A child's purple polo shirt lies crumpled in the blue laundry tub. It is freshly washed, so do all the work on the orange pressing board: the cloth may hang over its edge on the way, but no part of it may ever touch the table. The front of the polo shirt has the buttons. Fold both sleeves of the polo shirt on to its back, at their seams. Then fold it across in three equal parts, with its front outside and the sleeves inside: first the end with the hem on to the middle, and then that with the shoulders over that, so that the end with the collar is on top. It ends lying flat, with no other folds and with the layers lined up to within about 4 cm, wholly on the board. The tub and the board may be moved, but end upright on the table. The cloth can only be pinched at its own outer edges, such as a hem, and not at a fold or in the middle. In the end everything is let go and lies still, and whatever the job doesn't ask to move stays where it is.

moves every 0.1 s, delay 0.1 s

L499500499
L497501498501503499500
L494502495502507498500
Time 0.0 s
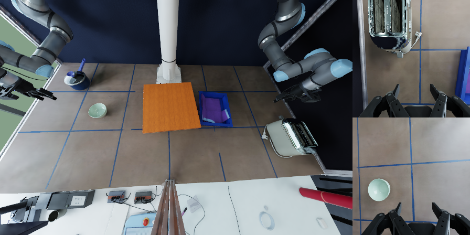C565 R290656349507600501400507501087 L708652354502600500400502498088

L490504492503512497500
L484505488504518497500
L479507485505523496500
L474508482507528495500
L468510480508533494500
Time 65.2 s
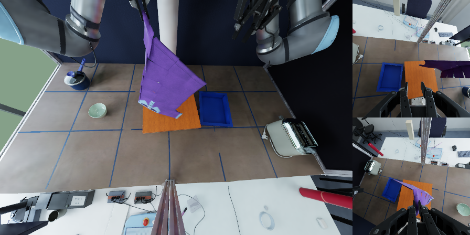C565 R482533336523596483406518472012 L560549349481594472402480499042

L488511493482508491500
L487511493480509490500
L489509494484507492500
L488510494482508491500
L487511494480508490500
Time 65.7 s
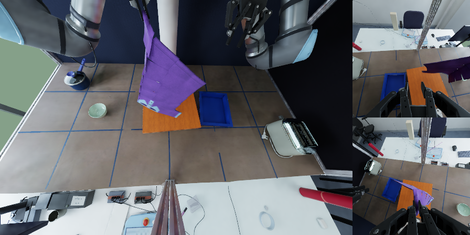C565 R482533336523596483406518472012 L556553347487589456401491510042

L489509495484507491500
L488510494482508490500
L486511494480508490500
L489509495484507492500
L487510494482508491500
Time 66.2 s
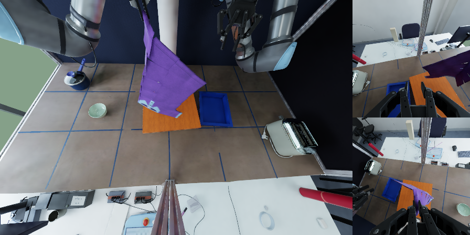C565 R482533336523596483406518472012 L552556345491580441402503519042

L487511494480508490500
L489509495484507491500
L488510495482508490500
L487511494480508489500
L489509495484507491500
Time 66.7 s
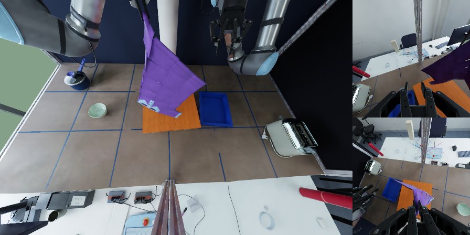C565 R482533336523596483406518472012 L549559343493568427405517525042

L488510495482508491500
L486510495480509490500
L489508496484507492500
L488509496482508491500
L487510495480508490500
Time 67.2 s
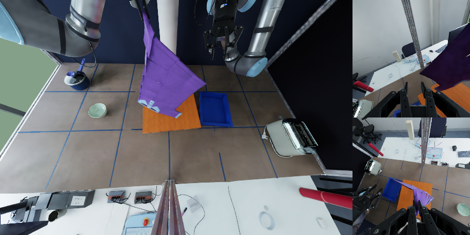C565 R482533336523596483406518472012 L545562341493554416409531528042

L489509496484507491500
L488511495482507490500
L487511495481508489500
L489510496484507491500
L489510496483507491500
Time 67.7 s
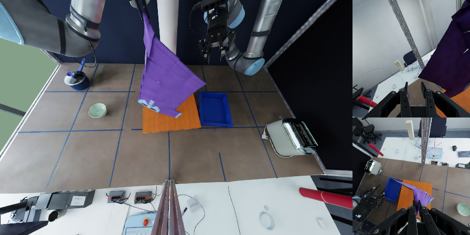C565 R482533336523596483406518472011 L541565339490538408415545528042

L489510496483507491500
L490510496484507491500
L490510496484507491500
L490510496484506492500
L491509496485506492500
